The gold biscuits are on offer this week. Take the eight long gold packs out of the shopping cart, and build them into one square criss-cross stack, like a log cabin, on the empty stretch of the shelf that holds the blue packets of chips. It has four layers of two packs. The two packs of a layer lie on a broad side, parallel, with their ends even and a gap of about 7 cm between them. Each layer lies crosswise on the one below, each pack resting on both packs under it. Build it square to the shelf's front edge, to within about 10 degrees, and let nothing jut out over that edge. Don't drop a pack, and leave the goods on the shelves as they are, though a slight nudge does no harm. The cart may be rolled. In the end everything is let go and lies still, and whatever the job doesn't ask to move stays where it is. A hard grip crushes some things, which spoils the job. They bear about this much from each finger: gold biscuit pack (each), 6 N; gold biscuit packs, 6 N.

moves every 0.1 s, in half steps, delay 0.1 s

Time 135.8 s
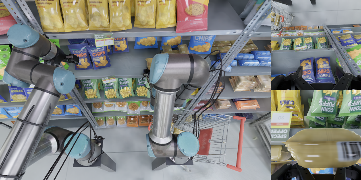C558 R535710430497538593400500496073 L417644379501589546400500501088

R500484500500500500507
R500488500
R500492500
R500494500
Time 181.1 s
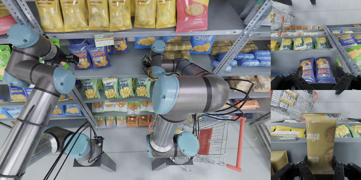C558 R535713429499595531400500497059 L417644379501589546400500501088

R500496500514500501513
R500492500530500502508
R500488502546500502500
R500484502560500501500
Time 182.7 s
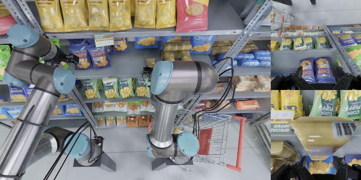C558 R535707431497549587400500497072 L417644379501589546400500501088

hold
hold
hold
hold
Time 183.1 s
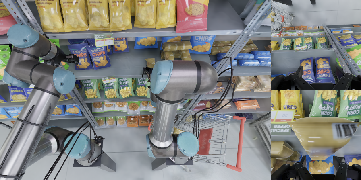C558 R535707431497548587400500497072 L417644379501589546400500501088

hold
R500502500
R500506500
R500508500
R500508500
R500504500500500500493
R500502500500500500493
R500500500500500500487
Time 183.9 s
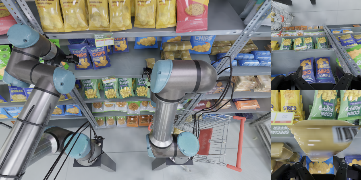C558 R535708431497549587400500497072 L417644379501589546400500501088

R500500500500500500487
R500500500500500500489
R500500500500500500494
hold
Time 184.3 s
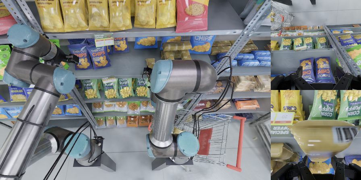C558 R535708431497549587400500497059 L417644379501589546400500501088

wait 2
R500504500
R500508500
R500508500
R500506500
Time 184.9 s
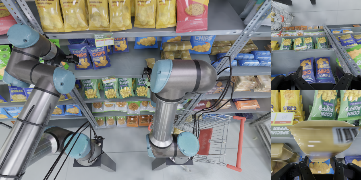C558 R535709431497549587400500497059 L417644379501589546400500501088

hold
hold
hold
hold
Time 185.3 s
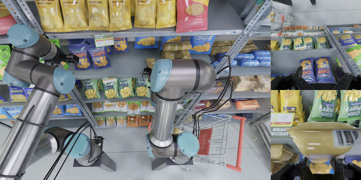C558 R535709431497549587400500497059 L417644379501589546400500501088

R500504500
R500510500
R500510500
R500508500
R500506500
hold
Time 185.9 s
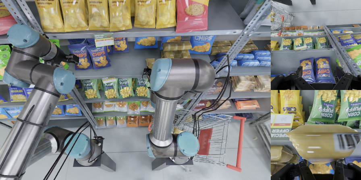C558 R535710431497549587400500497059 L417644379501589546400500501088

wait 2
R500502500
R500504500
R500504500
hold
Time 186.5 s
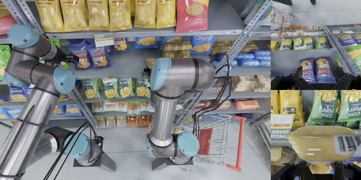C558 R535711431497549587400500497059 L417644379501589546400500501088

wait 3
R500502500
R500504500
R500504500
hold
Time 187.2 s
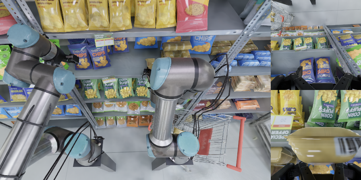C558 R535711431497549587400500497060 L417644379501589546400500501088

hold
hold
hold
R500494500500500500511
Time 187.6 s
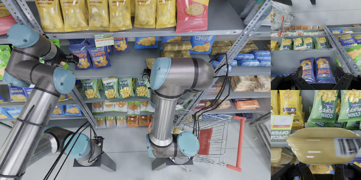C558 R535712431497549587400500497060 L417644379501589546400500501088

R500486500500500500511
R500480500500500500511
R500472500500500500511
R500474502502500500507
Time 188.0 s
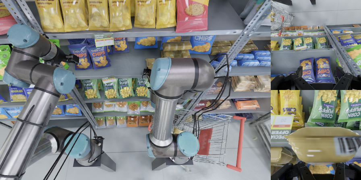C558 R535711431497549587400500497071 L417644379501589546400500501088

R500480502
R500486502
R500490502
R500492502
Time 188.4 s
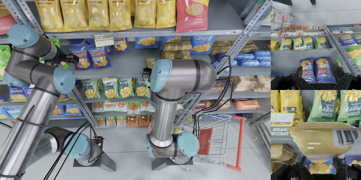C558 R535709431497549587400500497071 L417644379501589546400500501088

R500494502
R500496500
hold
hold
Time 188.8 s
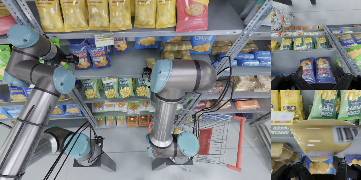C558 R535708431497548588400500497071 L417644379501589546400500501088

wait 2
R500502500498500500495
R500502500498500500495
R500502500498500500488
R500502500500500500488
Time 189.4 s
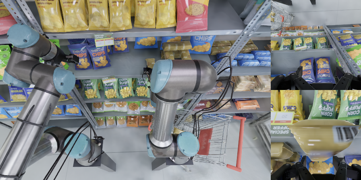C558 R535708431497549587400500497069 L417644379501589546400500501088

R500502500500500500490
R500500500500500500493
hold
hold
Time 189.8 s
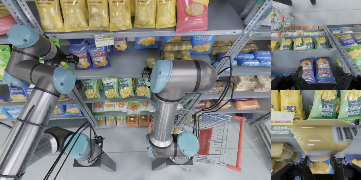C558 R535708431497549587400500497058 L417644379501589546400500501088

hold
R500506500
R500508500
R500508500
R500506500
hold
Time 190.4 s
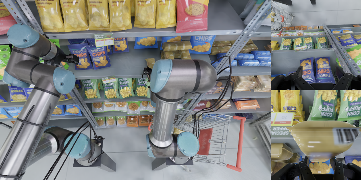C558 R535709431497549587400500497059 L417644379501589546400500501088

hold
hold
R500504500
R500506500
R500506500
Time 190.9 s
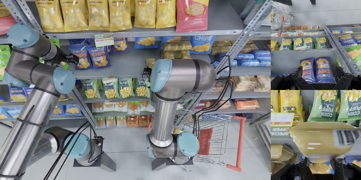C558 R535709431497549587400500497059 L417644379501589546400500501088

R500506500
hold
hold
hold
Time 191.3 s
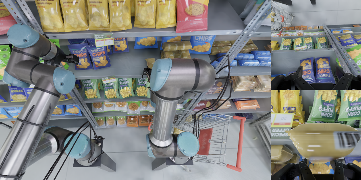C558 R535710431497549587400500497059 L417644379501589546400500501088

R500504500
R500506500
R500504500
R500504500
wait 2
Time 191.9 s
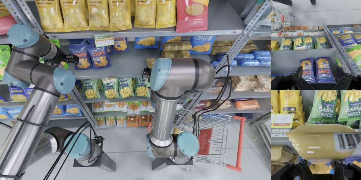C558 R535711431497549587400500497059 L417644379501589546400500501088

hold
hold
R500502500
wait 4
R500502500
R500502500
R500502500
R500502500
R500502500
hold
R500496500
R500490500
R500488500
R500486500
R500486500
R500488500
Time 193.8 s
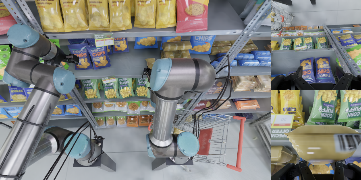C558 R535710431497549587400500497059 L417644379501589546400500501088

R500490500
R500492502
R500494502
R500496502
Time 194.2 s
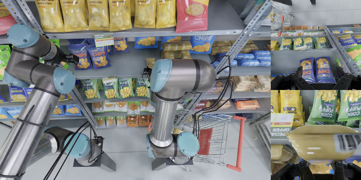C558 R535709431497549587400500497059 L417644379501589546400500501088

hold
hold
hold
hold
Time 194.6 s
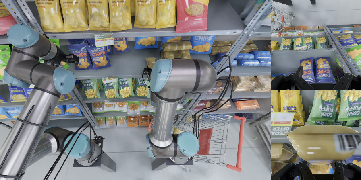C558 R535709431497549587400500497059 L417644379501589546400500501088

hold
R500496498
R500490498
R500474498
R500460498
R498436496500510500500
R496416496500518500500
R501402490500534500500
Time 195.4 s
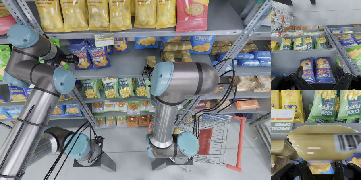C558 R535703431499549587400500499059 L417644379501589546400500501088

R507396486500546500500
R525400479500560500500
R541406472500572500500
R570422466500580500500
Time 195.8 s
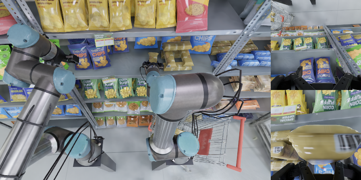C558 R536691429517549585402500519059 L417644379501589546400500501088

R594434459502588498500
R622450456502592498500
R644462455502596498500
R650476464502594498500
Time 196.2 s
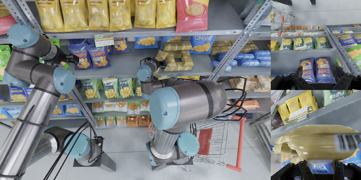C558 R549685425547549573416500554059 L417644379501589546400500501088

R650484472502590498500
R639492487500584498500
R626500498500580498500
R612506512500574498500
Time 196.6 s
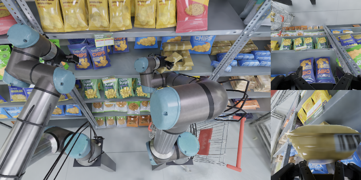C558 R566683422570549551441499581059 L417644379501589546400500501088

R601510523500570498500
R588514533500566498500
R580516538500562498500
R572516544500556498500
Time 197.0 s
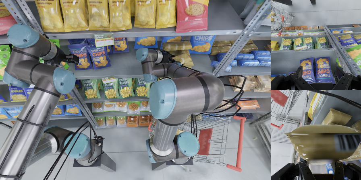C558 R578684425582549529467500594059 L417644379501589546400500501088

R566516547500552498500
R554516549500544498500
R546516548500536500500
R532514542498526500500
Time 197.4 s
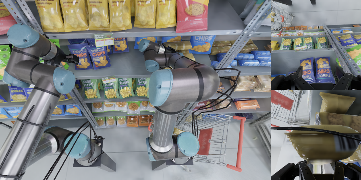C558 R585686431587549511487499599059 L417644379501589546400500501088

R522514535498518500500
R515512525498510500500
R509510516500506500500
R505508510
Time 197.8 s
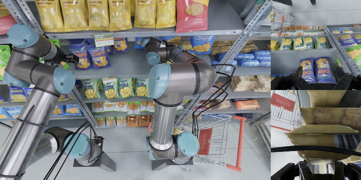C558 R588687435587549505494500600059 L417644379501589546400500501088

R504506504
R502504502
hold
hold
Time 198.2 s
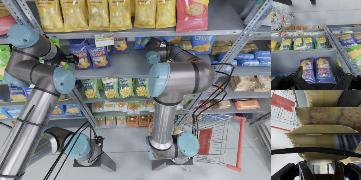C558 R588688436587549505495499600059 L417644379501589546400500501088

hold
R500504500498500500511
R500504500498500500511
R500502500498500500511
R500500500500500500511
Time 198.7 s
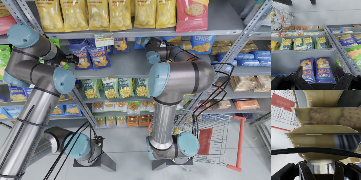C558 R588688436587549504495500600063 L417644379501589546400500501088

R498496500500500498507
R496492500500500494500
R488484499501500488500
R482478499501500482500
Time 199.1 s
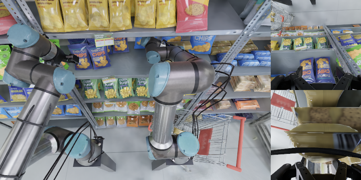C558 R588688435588547504495500600070 L417644379501589546400500501088

R476470491501500478500
R475466481501500476500
R482460457501498478500
R491456433501498482500
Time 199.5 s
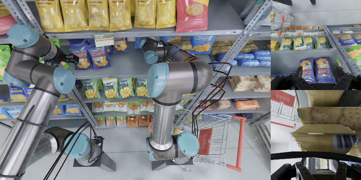C558 R586684434592539504496500600070 L417644379501589546400500501088

R509466400502498494500
R526478373502500506500
R546512352501504518518
R562540339500508530518
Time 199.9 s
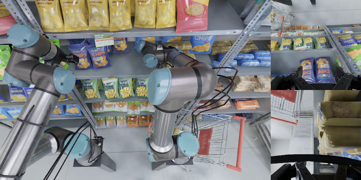C558 R587681422592538504495500600070 L417644379501589546400500501088

R570588339500514538518
R576626346502518544518
R575664362504520548512
R575688374503520550500
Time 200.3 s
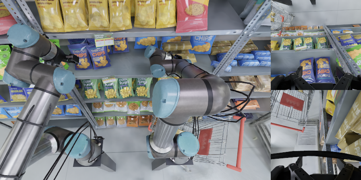C558 R595690405587550500500500600088 L417644379501589546400500501088

R572706392505518550500
R571716403505518550500
R571724411507516550500
R568730415507516552500
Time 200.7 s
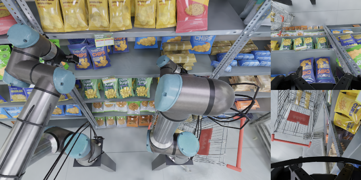C558 R604714392574567494509499600088 L417644379501589546400500501088

R568732419507514550500
R568732421507514550500
R566732423508514546500
R564734425508514544500
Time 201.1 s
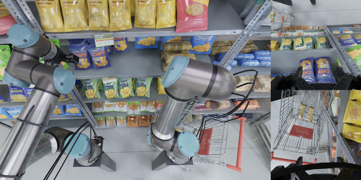C558 R614746381555583491517499599088 L417644379501589546400500501088

R560736427508514538500
R556736429508512534500
R551738433507512528500
R547740434507510524500
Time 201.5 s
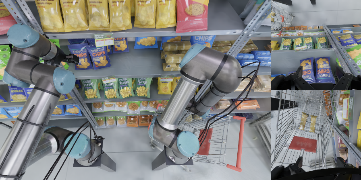C558 R622775373540591491522500597088 L417644379501589546400500501088

R547742436507510520500
R545744436507510518500
R545742436507510518500
R543738438507510518500
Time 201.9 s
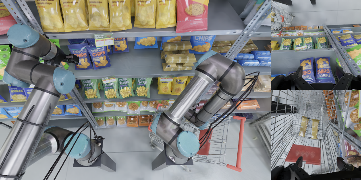C558 R628804365532594492527499596088 L417644379501589546400500501088

R539714444505510516500
R535692450505510514500
R526650461503508510500
R520614471504506508500
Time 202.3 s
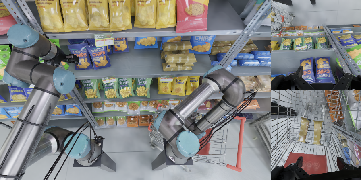C558 R633829359525597493531499595088 L417644379501589546400500501088

R513574483502502506500
R508544490
R504522494
R502510498
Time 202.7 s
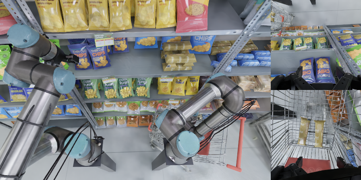C558 R634838357523597493532499595088 L417644379501589546400500501088

R500504498
hold
hold
hold
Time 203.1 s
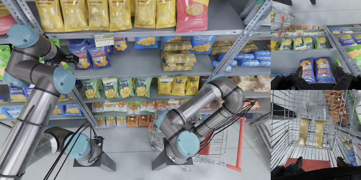C558 R634839356522597493532499595088 L417644379501589546400500501088

hold
R504512502498502494489
R506526502497502488489
R516562503493502474489
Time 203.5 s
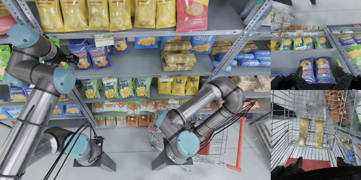C558 R634839356523597493532499595088 L417644379501589546400500501088

R524594503488502463490
R534634504483502447493
R540662504479504437500
R540678504479504435500
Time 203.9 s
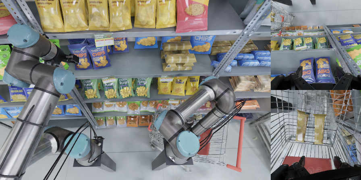C558 R638852357539591487533499595077 L417644379501589546400500501088

R536682504481504437500
R526678501484502451500
R518670501490502463500
R510654501493502478500
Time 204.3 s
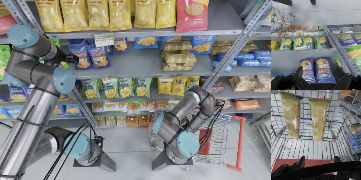C558 R642871357558579481534499594077 L417644379501589546400500501088

R504638500497500486500
R502610500498500492500
R500584500
R500556498
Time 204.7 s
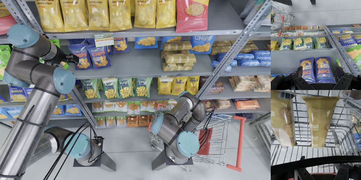C558 R643889357564574479534498594077 L417644379501589546400500501088

R498532500
R498518500
R498508500
R500504500
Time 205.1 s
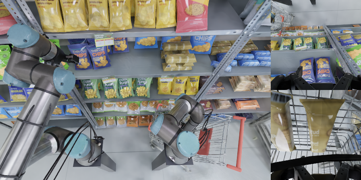C558 R643893357564574479534498594077 L417644379501589546400500501088

hold
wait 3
R498506500498500498500
R496514502498500496500
R494530504497500490500
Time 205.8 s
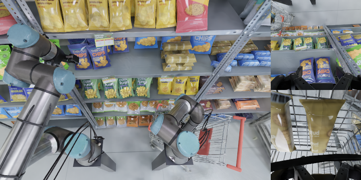C558 R643894357564573478534498594077 L417644379501589546400500501088

R492546506495500484500
R490556507495498482500
R490562507495498484500
R492554506497498488500
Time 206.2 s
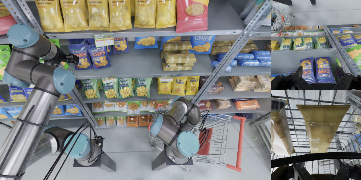C558 R642900358569569477533498594077 L417644379501589546400500501088

R494544504496500494500
R496528502498500496489
R498516502498500498489
R498508502500500500482
